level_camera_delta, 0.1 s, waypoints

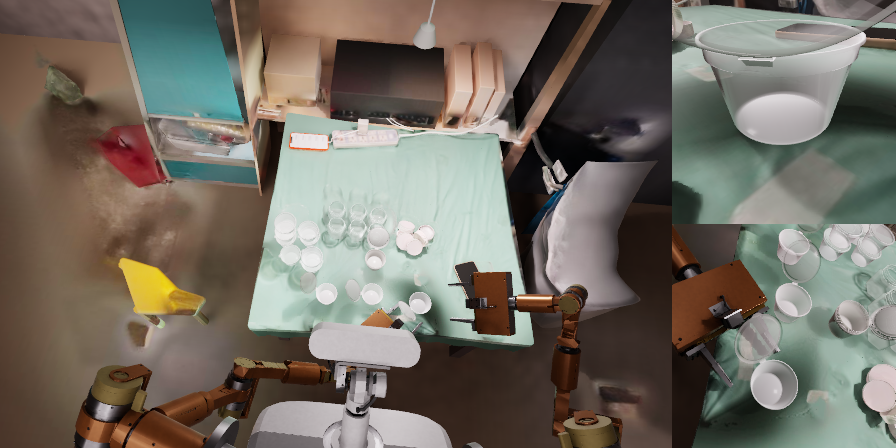R 339 1171 328, -75 63 19, -3 -32 95, 83. L 258 1422 355, 73 15 67, 68 0 -73, 84. Camera 1441, 2 90 43, 100 -2 0

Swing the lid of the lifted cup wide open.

R500500500500500499501 L485500488499501500500
